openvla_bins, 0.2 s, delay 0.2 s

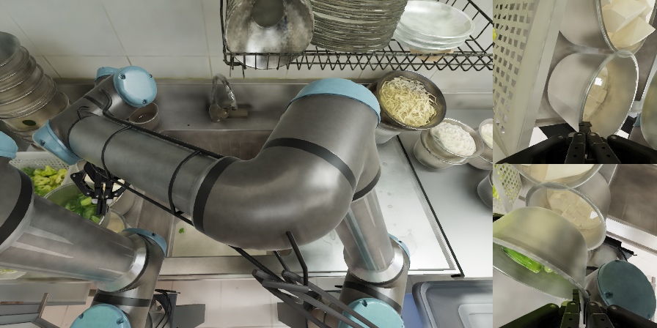R -339 106 523, -9 100 -1, 92 9 38, 6. L -498 236 582, 70 42 58, 69 -59 -41, 1. Camera 746, 1 -52 -85

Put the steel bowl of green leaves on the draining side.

128 128 128 128 128 128 0 128 128 128 128 128 128 0
